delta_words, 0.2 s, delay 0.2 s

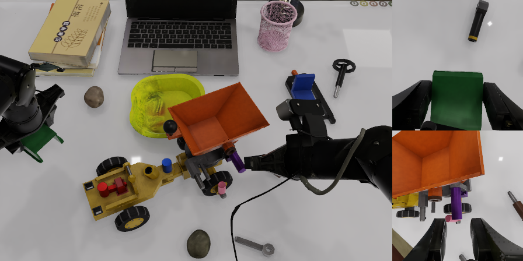R 110 588 336, -60 71 38, 80 49 34, 25. L -308 622 417, -20 95 23, 61 -6 79, 54. Camera 726, 0 83 56, 100 0 0

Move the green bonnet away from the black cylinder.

R right 0 close 1 L left 3 down 29 near 67 tipnear 2 ccw 13 tipleft 1 close 41
